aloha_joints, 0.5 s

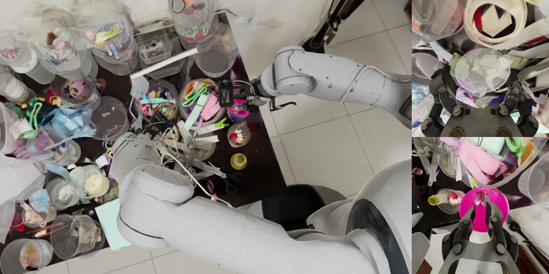R joints -18 -106 13 -49 -33 -16 65, 416 223 137, 7 40 -91, 98 -18 -1, 23. L joints 164 34 -103 -72 23 -18 3, 371 542 21, 25 -3 -97, -79 -58 -19, 112. Camera 149 398 1029, 21 -5 -98, -24 -97 0
[2.863, 0.595, -1.792, -1.249, 0.395, -0.307, 0.044, 0.93, -0.317, -1.844, 0.220, -0.860, -0.582, -0.281, 1.137, 0.19]

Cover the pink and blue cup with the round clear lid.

[2.832, 0.584, -1.781, -1.267, 0.402, -0.309, 0.034, 0.78, -0.307, -1.812, 0.235, -0.924, -0.567, -0.262, 1.176, 0.20]
